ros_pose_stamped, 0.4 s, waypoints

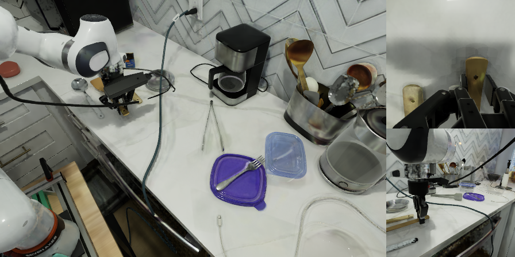R 391 232 27, -2 -1 -100, -100 -3 2, 24. Camera 237 -420 654, 38 51 -77, 80 -60 0
pose: {position: {x: 0.3906, y: 0.2315, z: 0.0273}, orientation: {x: 0.718, y: -0.696, z: -0.003, w: 0.012}}
gripper: {position: 0.0243}

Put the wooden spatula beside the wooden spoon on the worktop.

pose: {position: {x: 0.3892, y: 0.2343, z: 0.0138}, orientation: {x: 0.709, y: -0.705, z: 0.000, w: 0.000}}
gripper: {position: 0.0002}
